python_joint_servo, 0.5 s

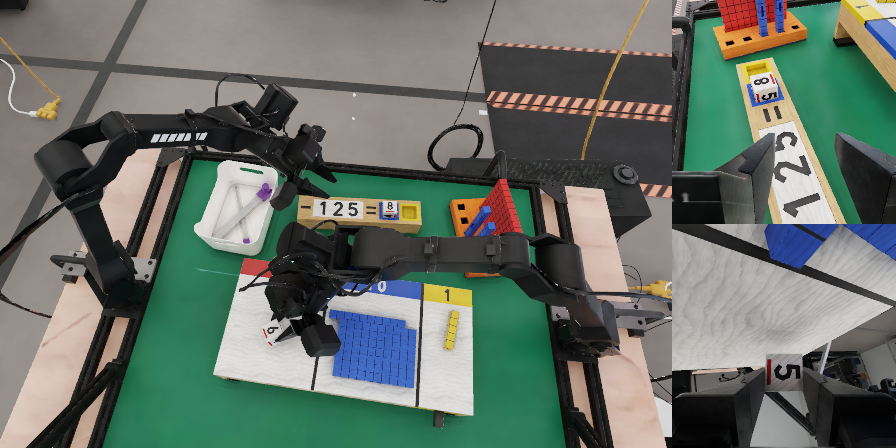R joints -2 131 110 -31 -32 -17, -61 119 130, -50 56 -66, -84 -51 21, 29. L joints 47 106 71 -17 47 45, 231 66 136, -22 -82 -54, -97 26 0, 36. Camera -198 21 824, 45 3 -89, 9 -100 2
right.servo_j([-0.042, 2.278, 1.916, -0.534, -0.565, -0.300])
right.gripper.move(0.029)
left.servo_j([0.815, 1.858, 1.232, -0.302, 0.828, 0.783])
left.gripper.move(0.036)

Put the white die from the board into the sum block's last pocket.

right.servo_j([-0.166, 2.148, 1.803, -0.620, -0.495, 0.146])
right.gripper.move(0.000)
